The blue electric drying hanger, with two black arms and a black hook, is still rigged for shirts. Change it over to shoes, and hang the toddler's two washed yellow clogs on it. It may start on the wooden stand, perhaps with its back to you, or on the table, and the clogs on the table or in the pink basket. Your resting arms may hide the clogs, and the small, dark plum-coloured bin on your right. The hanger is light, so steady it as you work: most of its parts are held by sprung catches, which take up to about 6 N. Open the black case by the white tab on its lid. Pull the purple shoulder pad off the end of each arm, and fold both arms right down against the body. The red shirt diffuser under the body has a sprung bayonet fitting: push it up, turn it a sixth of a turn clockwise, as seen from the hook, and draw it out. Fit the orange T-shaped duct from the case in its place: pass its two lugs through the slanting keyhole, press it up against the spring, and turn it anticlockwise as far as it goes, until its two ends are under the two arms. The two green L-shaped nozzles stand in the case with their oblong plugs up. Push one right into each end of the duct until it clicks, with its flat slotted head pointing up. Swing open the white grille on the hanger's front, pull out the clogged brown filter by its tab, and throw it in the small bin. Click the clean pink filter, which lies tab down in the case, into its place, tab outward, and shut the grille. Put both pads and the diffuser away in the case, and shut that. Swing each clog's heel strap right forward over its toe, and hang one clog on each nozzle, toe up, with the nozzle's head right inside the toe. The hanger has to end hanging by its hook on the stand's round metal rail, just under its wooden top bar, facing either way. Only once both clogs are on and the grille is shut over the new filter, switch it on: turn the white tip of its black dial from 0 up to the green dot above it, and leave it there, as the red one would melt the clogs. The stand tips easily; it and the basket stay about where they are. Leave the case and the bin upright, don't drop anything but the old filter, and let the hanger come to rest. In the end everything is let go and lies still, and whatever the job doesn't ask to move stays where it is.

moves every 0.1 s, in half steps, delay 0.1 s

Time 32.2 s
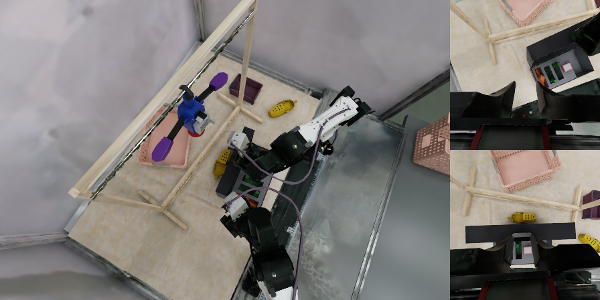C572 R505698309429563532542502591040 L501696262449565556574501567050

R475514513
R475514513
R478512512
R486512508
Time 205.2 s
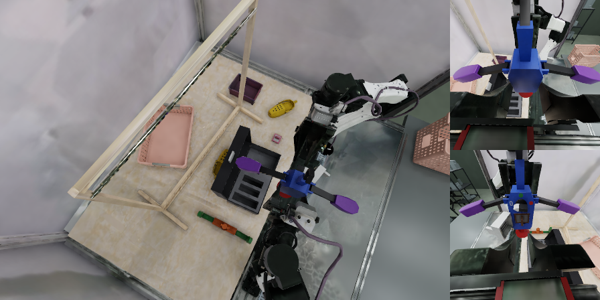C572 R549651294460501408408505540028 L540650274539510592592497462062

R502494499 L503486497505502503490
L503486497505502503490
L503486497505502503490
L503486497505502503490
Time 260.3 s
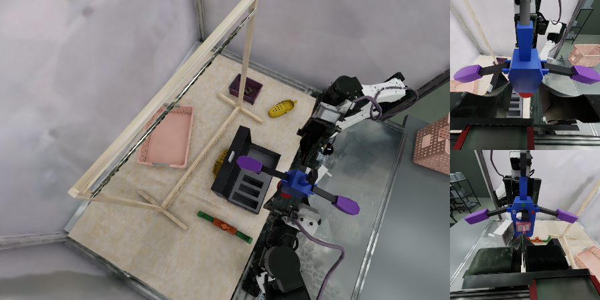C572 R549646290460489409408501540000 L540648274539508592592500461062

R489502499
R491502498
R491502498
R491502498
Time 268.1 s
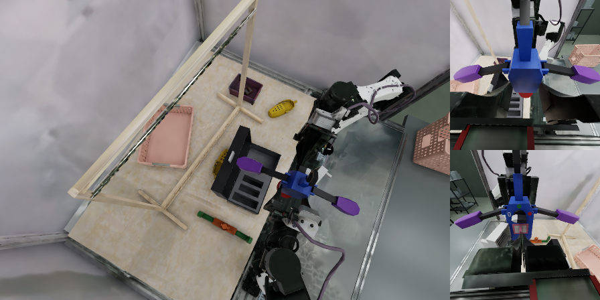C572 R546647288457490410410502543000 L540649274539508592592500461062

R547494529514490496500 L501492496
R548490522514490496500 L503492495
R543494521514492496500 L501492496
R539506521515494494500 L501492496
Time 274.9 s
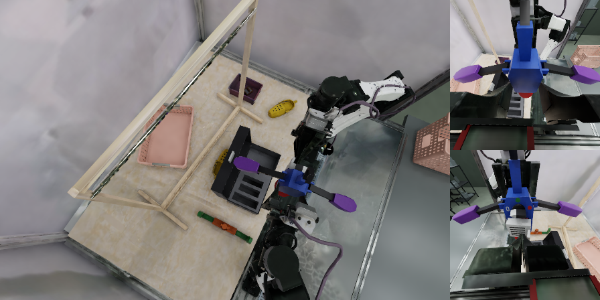C572 R545650290460503409409504540000 L539649275537508592593500463062

R487486491496502507500 L506498498
R486488494495502505500
R493496506499502504500
R500506516501500502500
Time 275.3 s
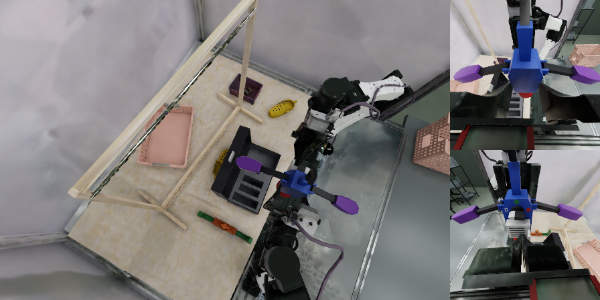C572 R545649289460503408408503540000 L540649274539508592592500461062

R508506531
R515506539
R521508540
R521512530
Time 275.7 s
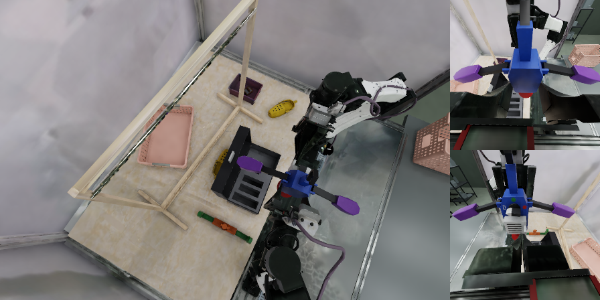C572 R546647295458501409409500542000 L540648274539507592592500461062

R516518521500496494500 L496502501
R512522513500494492500 L496504501
R508522514500496492500 L496504501
R506524515502496491500 L496502499
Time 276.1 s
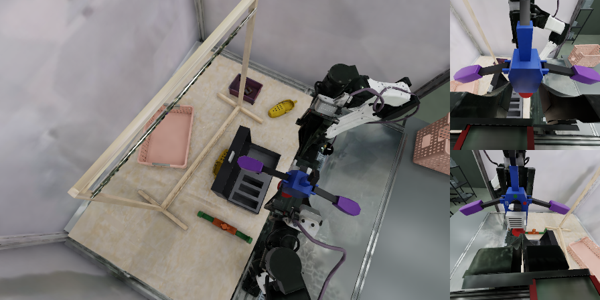C572 R549647298459500409409499541000 L540648274539507592592500461062

R506524513502496491500 L496502501
R504524507502496491500 L496502501
R502522501500498492500 L496502501
R502518499500498494500 L496502499
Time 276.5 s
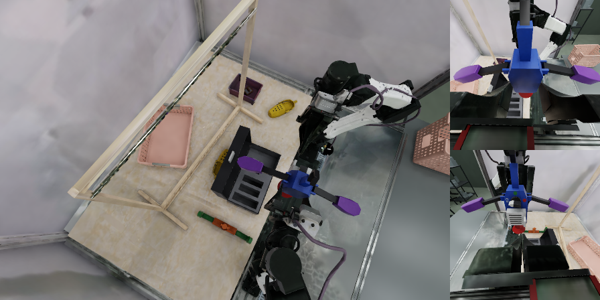C572 R549647300460501408408500540000 L541648274539507592592500461062

R498518501500500494500 L496502501
R496516499500500494500 L496502501
R492514500500500494500
R492514500
R492514500
R492514500
R492514500
R494512500
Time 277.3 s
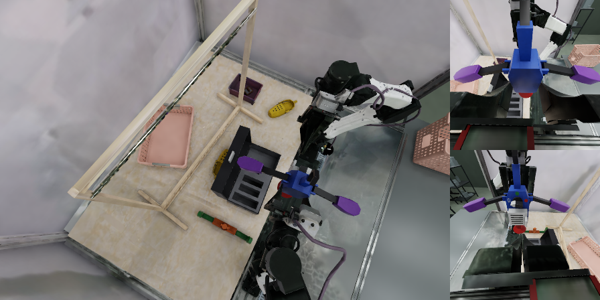C572 R550647300460501408408500540000 L540648274539508592592500461062

R494512500
R496510501
R498508501
R498508501
R498508501
R498508501
R498508501
R498508501
R498506501
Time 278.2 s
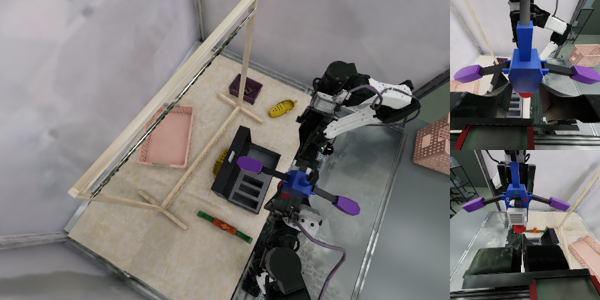C572 R549648300460501408408502540000 L540648274539508592592500461062

R498504501
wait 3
R491494498502502499500
R482488496502506499500
R462474496508510498500
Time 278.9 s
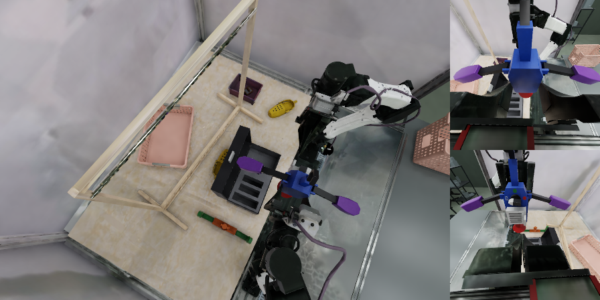C572 R549649300460502408408503540000 L540648274539508592592500461062

R447454494510516499500
R428440493516522500500
R419444493518526497500
R418452495521528492500
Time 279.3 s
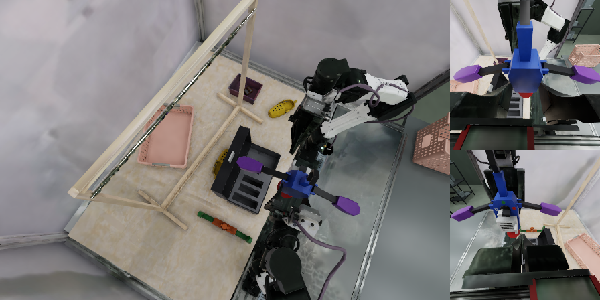C572 R540643298456507410410503544000 L540648274539508592592500461062

R423452500521530494500
R432458502519528495500
R438466502519526493500
R444478491514524492500
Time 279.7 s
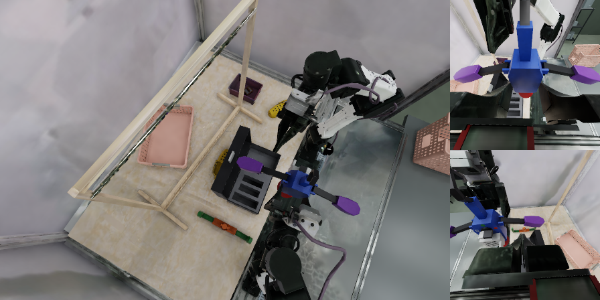C572 R526635296446518418417502555000 L540648274539508592592500461062

R444484476511524493500
R442506454507522494500
R436516441505522496500
R452526455501516502500
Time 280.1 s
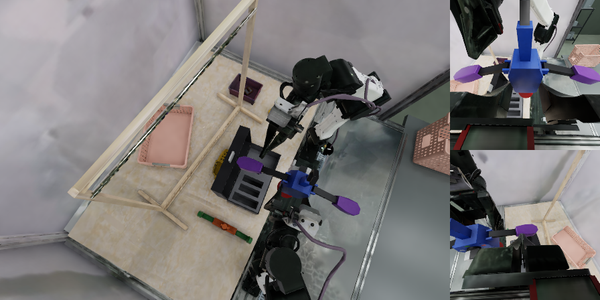C572 R517637290442526423420502560000 L540648274539508592592500461062

R466522474496508509500
R483532492493498512500
R502532499491490513500
R522522498484480511500
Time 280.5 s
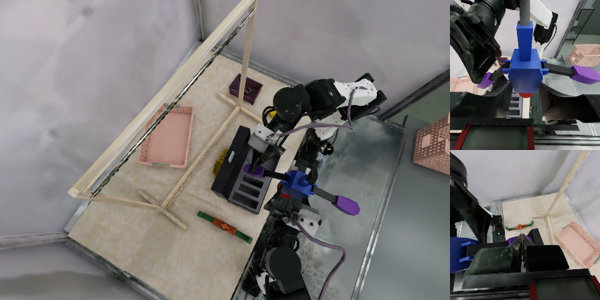C572 R513650286443533425421505562000 L540649274539509592592499461062

R535512491477470506500
R545510482475460499500
R551514474474454488500
R557496472476448488500
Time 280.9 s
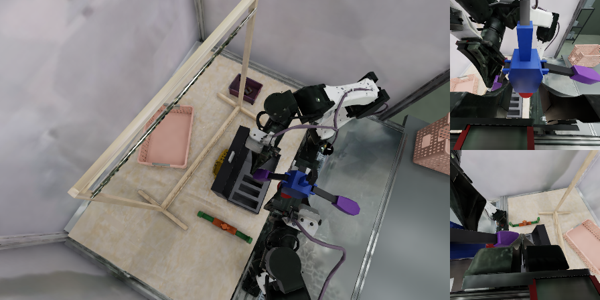C572 R516660287453531417416514553000 L540649274539509592592499461062

R561482471478444489500
R562480471482444486500
R564488470485442481500
R576490469486450479500
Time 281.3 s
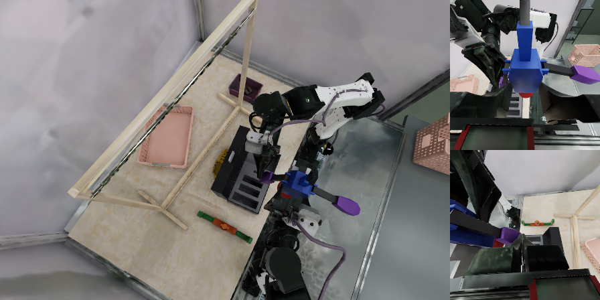C572 R521662284474527407409525533000 L540648274539508592592499461062

R589492470488458478500
R580488474492472486500
R566486476494480491500
R551484482495486497500
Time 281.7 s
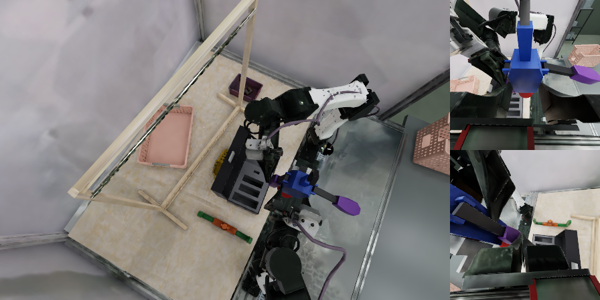C572 R528663281492526404408536518000 L541648274539508592592500460062

R542480488494490500500
R537476492494490502500 L496502501
R537476490494490502500 L494502502
R535474491494490502500 L494502502
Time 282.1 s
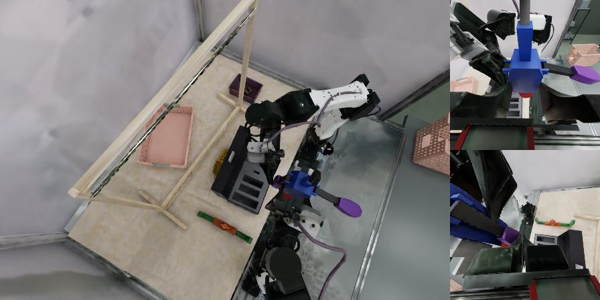C572 R529664281492526404408536517000 L541648273541508591591500459062

R535472492494490502500 L494502502
R535472492494490502500 L494502502
R535472491494490502500 L494502502
R535472492494490502500 L495502504
R535472492494490502500 L495502504
R535472492494490502500 L494502502
R535472492494490502500 L492502502
R535472492494490502500 L494502502
R535472492494490502500 L494502502
R531472494494490502500 L492502502
R527474493492492502500 L489502505
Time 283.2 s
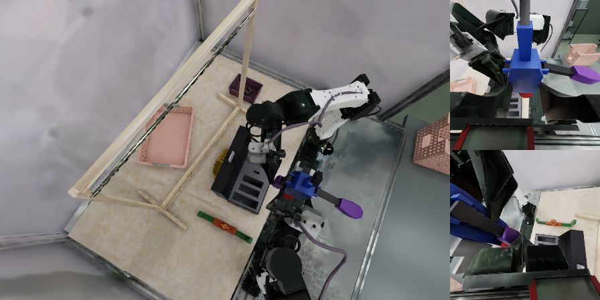C572 R530664281493526404408536516000 L542648273543507590590500457062

R519478495494492502500 L485504506498492501490
R515484496494494500500 L484506509498490501490
R513488494496494499500 L482506509498490501490
R513490494496494499500 L480506510498490501490
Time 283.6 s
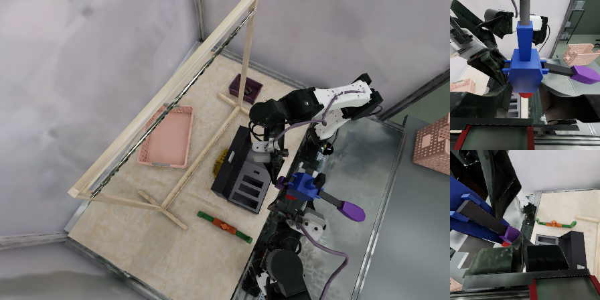C572 R532662280493525404408535515000 L543647272545507589589500455062

R513490494496494499500 L480506510498490501490
R513490494496494499500 L480506510498490501490
R511490495496494499500 L480506510498488501490
R509490495496494499500 L480506512498488501490
R509490495496494499500 L480506512498488501490
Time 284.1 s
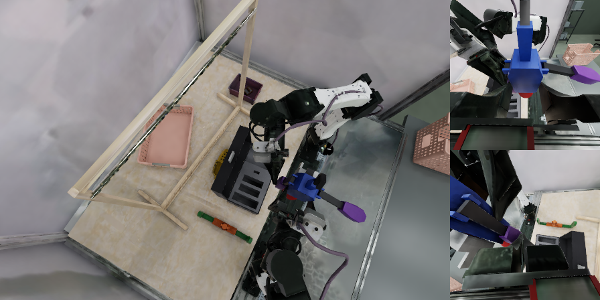C572 R532662280494525403408535515000 L544647272545506589589500455062

R509490495496494499500 L478506510498488501490
R509490495496494499500 L478506512498488501490
R509490495496494499500 L480506512498488501490
R509490495496496499500 L478506512498488501490
R507492496496496499500 L478508510498488501490
R507494496 L478508512499488502490
R507494496 L478508512499488502490
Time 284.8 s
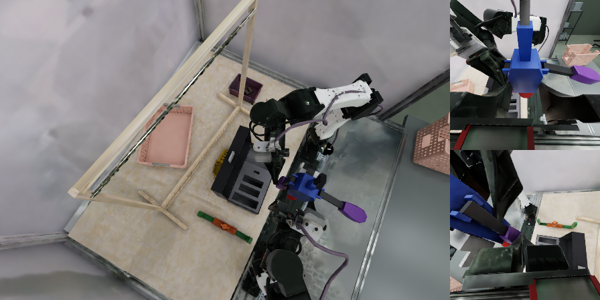C572 R532661280495525403407535514000 L544647272546506589589499454062

R505496496 L476508513497486503490
R505496496 L476508513497486503490
R505496496 L476508513497486503490
R505496496 L476508513497486503490
R505496496 L476510513497486503490
R506498498 L476510513497486503490
R504498499 L476510513497488503490
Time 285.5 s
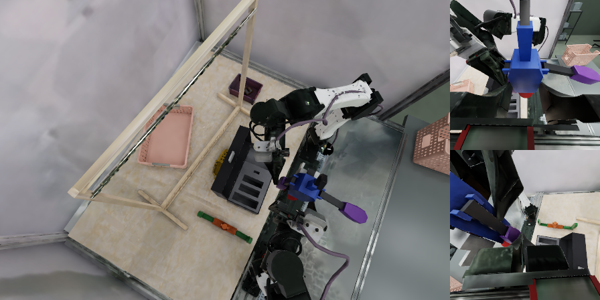C572 R532661280495524403407535513000 L544647272546506589589499454062

R504500499 L476512513496486501490
R504500499 L476512513496486501490
R504500499 L476512513496488501490
R504500499 L476512513496488501490
R504500499 L476512513496488501490
R504502499 L476512513496488501490
R504500499 L476512513496488501490
R506502498 L478512512497488503490
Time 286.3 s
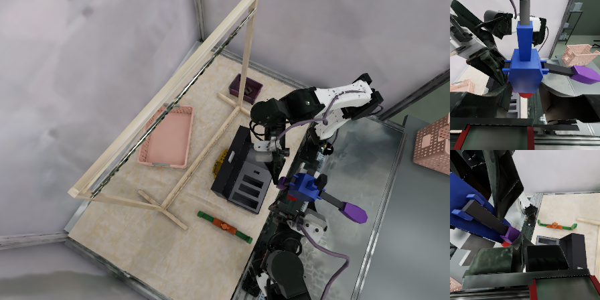C572 R532660280495523403407534513000 L544646272545506589589499455062

R506502498 L480512512497488503490
R506504500 L481512513497488503490
R506504500 L481512513497488503490
R506504500 L480512512497488503490
R506504500 L481512513497488503490
R486502510499498498500 L481512513497488503490
R466498522499498502500 L480512512497488503490
R468494548501510512500 L480512512497488503490
R470496572506522521500 L482512511497490503490
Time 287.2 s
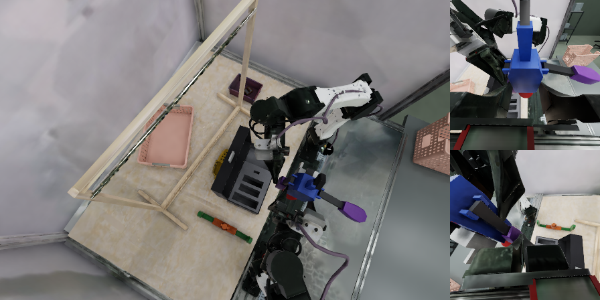C572 R531658282495521402406532511000 L542647272543506590590500457062

R485500589511534526500 L489510507496494501490
R498496600513542532500 L498508501
R497498580514538527500 L505506495
R493500572510540528500 L519502487499508496490
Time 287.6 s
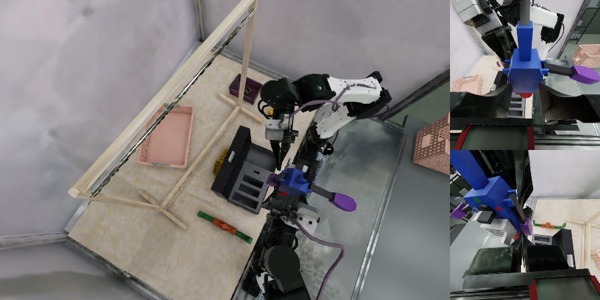C572 R537653292483519403404521521000 L538648276535508593594502465062

R487504568505542526500 L527502484498512494490
R499502558497540526500 L527502484498514494490
R513484548488536530500 L527504486498514492490
R504474536488530530500 L527504486498514492490
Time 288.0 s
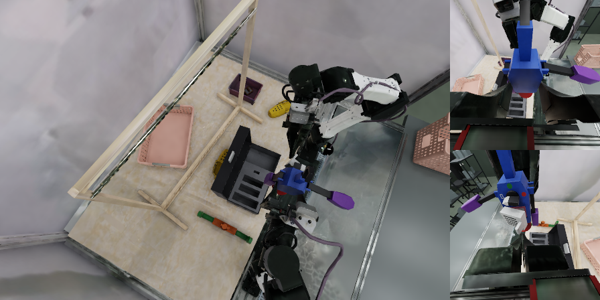C572 R547651298474512404405513528000 L537648276533508594594503467062

R496472522490530525500 L533504485498516492490
R480478512495532518500 L535504484498518492490
R473490507498534509500 L537504484498520492490
R461498509499536504500 L539504483498520492490
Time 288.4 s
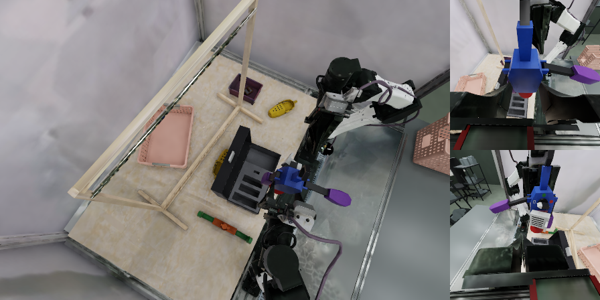C572 R561645298476502403403503524000 L535648276531508595595503469062

R449498512501540502500 L541504483498522492490
R438500515502542501500 L541504483498522492490
R429504513502540499500 L541504483498522492490
R425506514504540499500 L541504483498522492490
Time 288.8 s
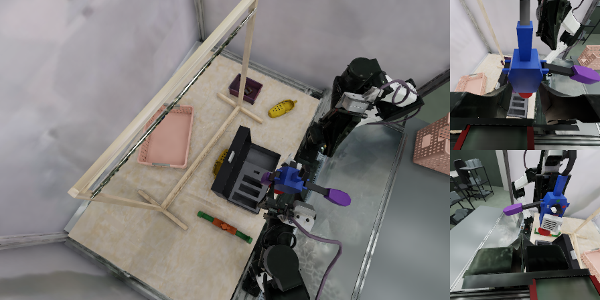C572 R568643296477500403403501523000 L535648276531508595595503469062

R424506517503542497500 L541504483497522490490
R428504516504542499500 L541504483497522490490
R430500517504542499500 L541504483497522490490
R424502519504540501500 L541504483497522490490
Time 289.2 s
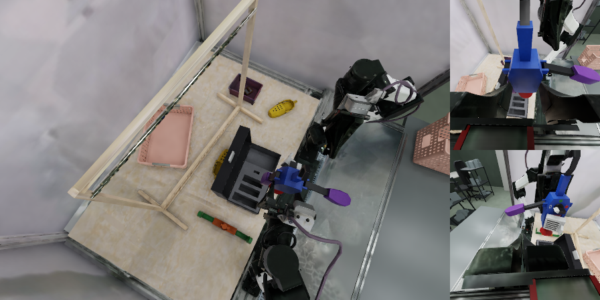C572 R569643295476500403403502524000 L535648276531508595595503469062

R420500520504540501500 L541504483497522490490
R416502521504540501500 L541504483498522492490
R414504519504540501500 L537502484498520492490
R414506519504538501500 L531500485498516494490
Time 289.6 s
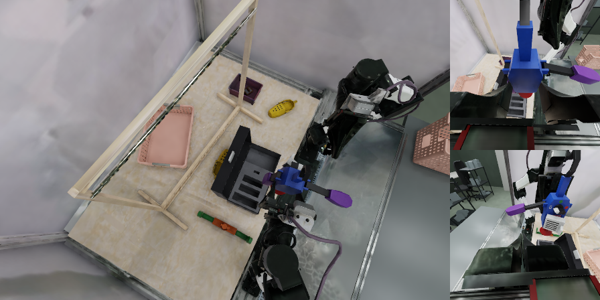C572 R570643295475500403403502525000 L536648276533508594594502467062

R412508518504538501500 L526500489499514496490
R412508518504538501500 L524500489499512496490
R412508518504538501500 L524500489499512496490
R412508518504538501500 L524500489499512496490
R412508518504538501500 L522500490499512498490
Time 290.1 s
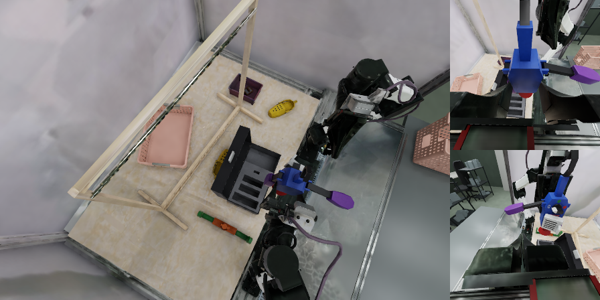C572 R570643295475500403403502525000 L537648276534508594594501466062

R412508518504538501500 L522500490499512498490
R417508516504536501500 L522500490499512498490
R430504517503532503500 L522500490499512498490
R449498518502528508500 L522500490499512498490
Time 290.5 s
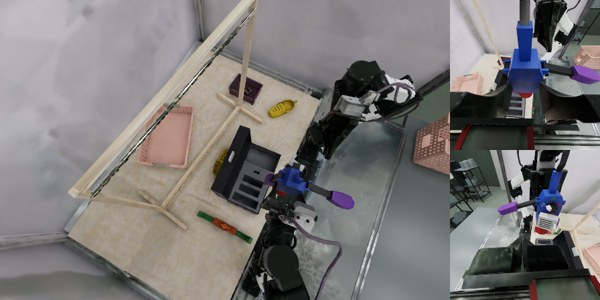C572 R564645295470503405405506530000 L537648276534508594594501466062

R463492516503524510500 L522500490499512498490
R467492515503522510500 L520500490499512498490
R467494515503520510500 L516500491499508498490
R471490516501520512500 L509500495
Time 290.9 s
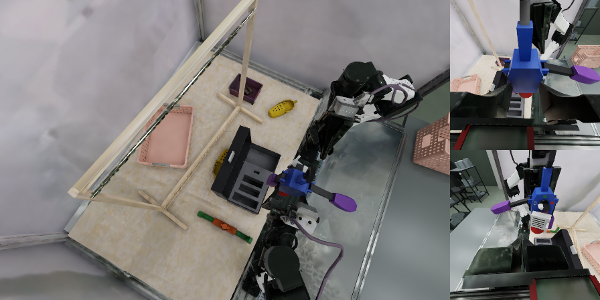C572 R563645295469503405405506531000 L539648275538508592592501462062

R473490516501520510500 L505502496
R473490514501520510500
R473492514501520510500
R471492514501520510500
R471492514501520510500
R468494513502520508500
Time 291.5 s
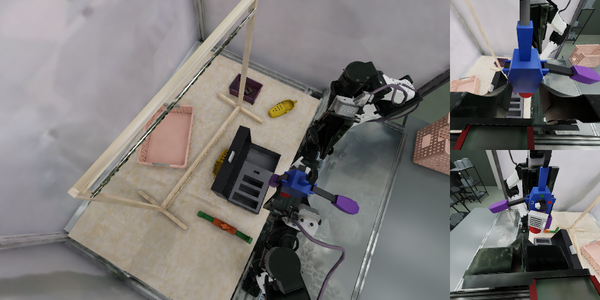C572 R562645295468503405405506532000 L540648274539507592592501461062

R470494512502520508500
R471494514502520508500
R473492514501520510500 L498504501
R473492516501520510500
R473494514503518510500
R473494514502518508500
R470494512502518508500
R477488508502518508500
R480482501505518509500
R491470482510516506500
R501464465515516502500
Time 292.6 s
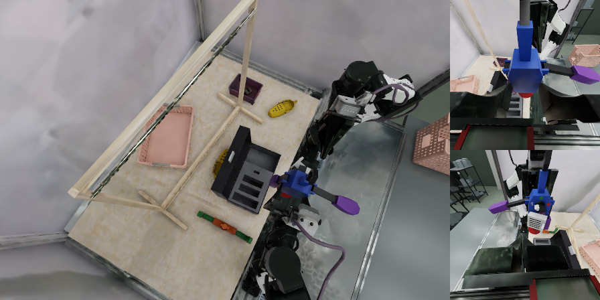C572 R563643295469503405405504531000 L540648274539508592592500461062

R504464453520516497500
R498474453523522494500
R481488468523530494500
R478492466525532493500
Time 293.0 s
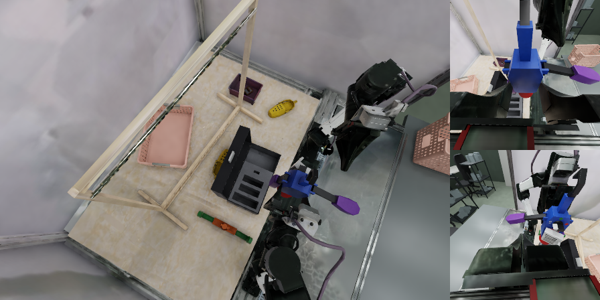C572 R572634282480510402402504520000 L540648274539508592592500461062

R478490465525532493500
R476490482520532497500
R471492471513528501500
R461502463509530502500
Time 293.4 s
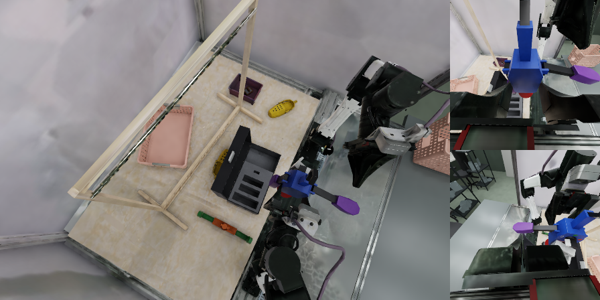C572 R574632273480519404402504521000 L540648274539508592592500461062

R461496463505526503500
R462508450503522503500
R453522451503524503500
R457514464499524504500
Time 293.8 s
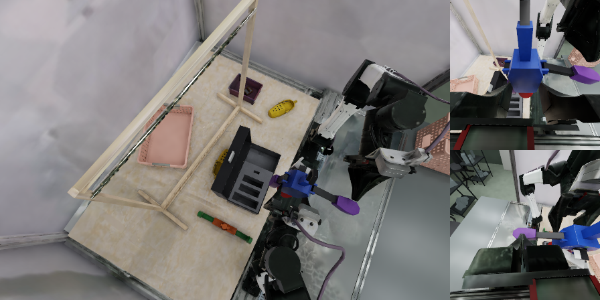C572 R573636265478526406403505524000 L540648274539508592592500461062

R461530478496522507500
R461542492494524508500
R458558507492528508500
R456552520489530511500
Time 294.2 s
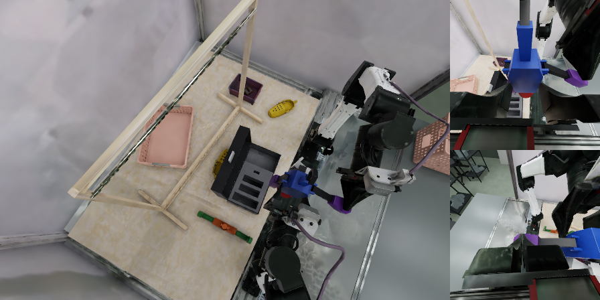C572 R572646261478531407403506525000 L540648274539508592592500461062

R458518520483528513500
R446514523483528515500
R436518524483530515500
R437518521487528514500
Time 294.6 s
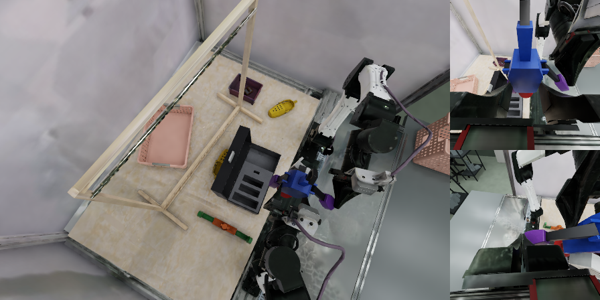C572 R571655263474529408404505529000 L540649274539508592592500461062

R425516531491530513500
R416502533489530513500
R403502539491530513500
R401502539493526512500
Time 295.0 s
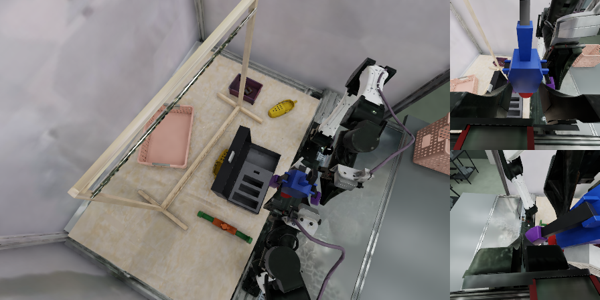C572 R563662266466529410407506537000 L540649274539508592592500461062

R421480530492520517500
R438466523493514519500
R456468512495512518500
R458470512494514516500
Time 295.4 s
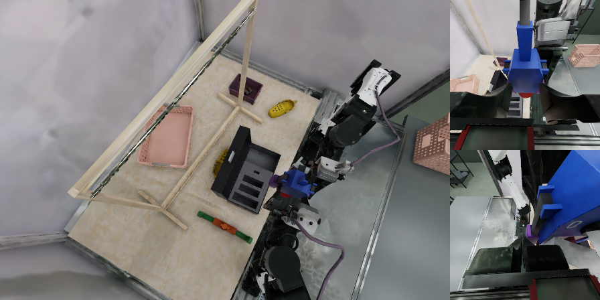C572 R556663270464527411408507539000 L540649274538508592592500461062

R479480506496518516500 L504498499
R499488502499520513500 L504498499
R516474521497518513500 L504498499
R527460545495516514500
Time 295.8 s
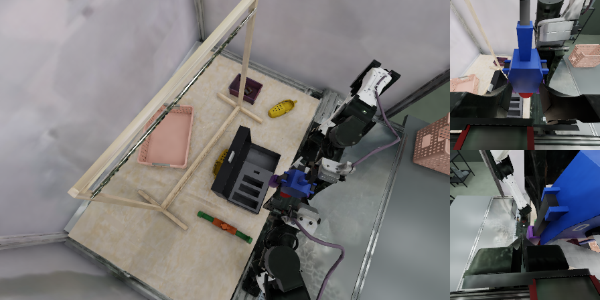C572 R559663268465527410407505537000 L540649274539508592592499461062

R517456564493516512500
R514456581494516510500
R510460591496514509500
R502468582498514507500
